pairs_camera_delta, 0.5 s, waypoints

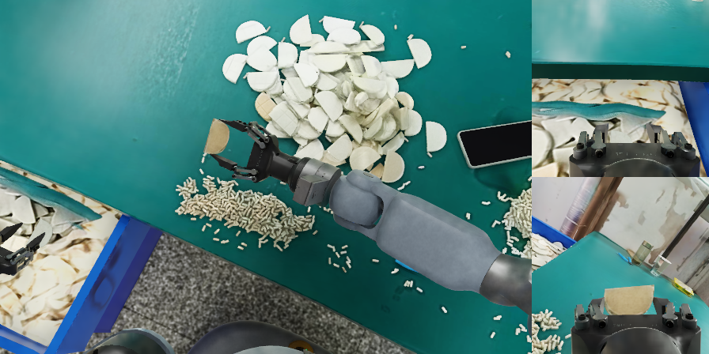R -91 -74 1113, -85 -39 36, 30 -91 -28, 66. L -492 113 1224, 32 -46 83, 92 37 -14, 53. Camera 1179, 0 -29 -96

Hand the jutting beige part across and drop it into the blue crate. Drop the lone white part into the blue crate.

R: position x=+0 y=+0 z=+0 grip=-40 | L: position x=+79 y=-60 z=-73 rotation rx=+0.1 ry=+13.2 rz=+0.6 grip=+1
